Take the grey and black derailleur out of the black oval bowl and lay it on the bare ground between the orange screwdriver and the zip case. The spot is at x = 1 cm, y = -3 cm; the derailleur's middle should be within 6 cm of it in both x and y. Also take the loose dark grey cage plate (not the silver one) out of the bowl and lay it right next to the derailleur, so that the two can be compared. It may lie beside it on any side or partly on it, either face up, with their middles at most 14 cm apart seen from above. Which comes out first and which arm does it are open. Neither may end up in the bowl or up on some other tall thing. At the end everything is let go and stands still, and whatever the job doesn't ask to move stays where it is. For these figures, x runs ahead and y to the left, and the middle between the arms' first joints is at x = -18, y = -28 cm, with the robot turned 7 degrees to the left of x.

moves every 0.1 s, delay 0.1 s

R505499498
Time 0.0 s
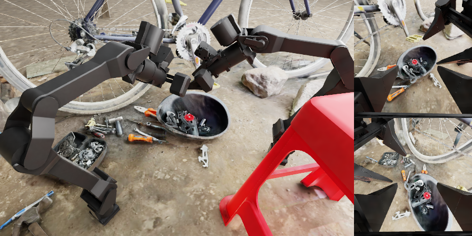C540 R507591403428565525532499595086 L494590398544564563581500442087

R518495494499500498500
R535490489498501497500
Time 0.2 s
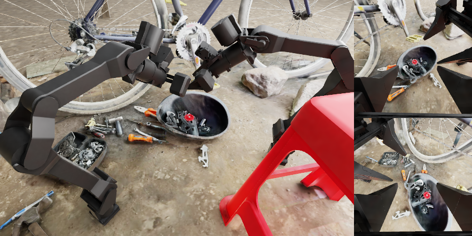C540 R509591402429566525532499595086 L494590398544564563581500442086

R550488484498501496500
R559490481498500495500
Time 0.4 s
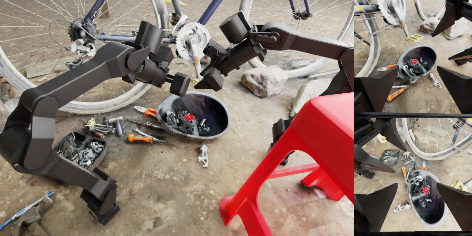C540 R517589399431568525533499595086 L494590398544564563581500442086

R562492480498501495500
R559496481497501495500
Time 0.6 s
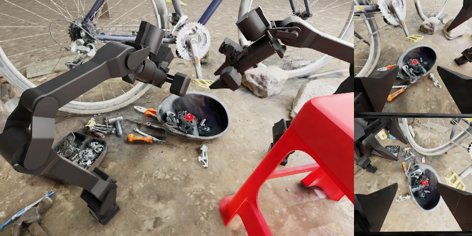C540 R529587395433571524533499595086 L494590398544564563581500442086

R548499485498501497500
R531500491499500498500
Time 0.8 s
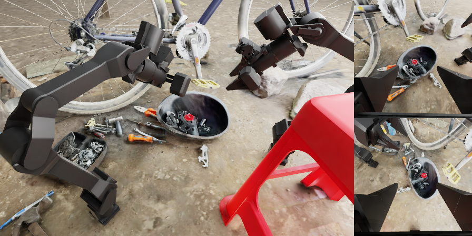C540 R540586392436573523534500594086 L494590398544564563581500442086

R513500496
R503500500
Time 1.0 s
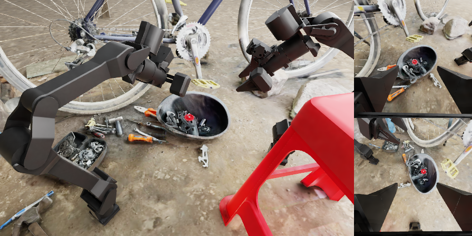C540 R546586390437574523534500594086 L494590398544564563581500442086

hold
hold
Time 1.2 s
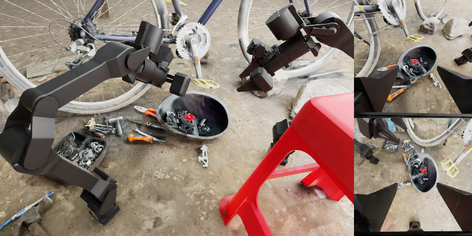C540 R546586390437574523534500594086 L494590398544564563581500442086

hold
L500502502498499500500
L501509506493496500500
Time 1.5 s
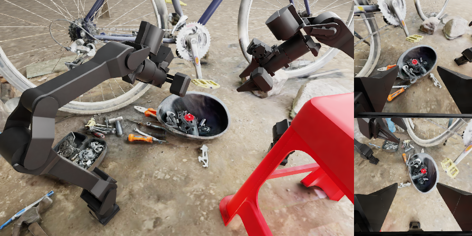C540 R546586390437574523534500594086 L494590398544564563582500442086

L503519511486493500500
L503529515479489501500
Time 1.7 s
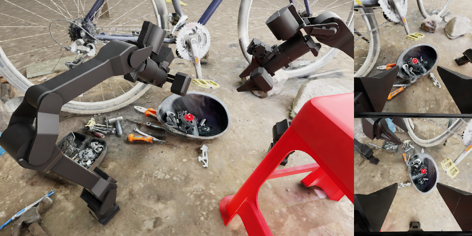C540 R546586390436574523534500594086 L494592399542568560584497445086

L502536518474485501500
L500541519471482502500
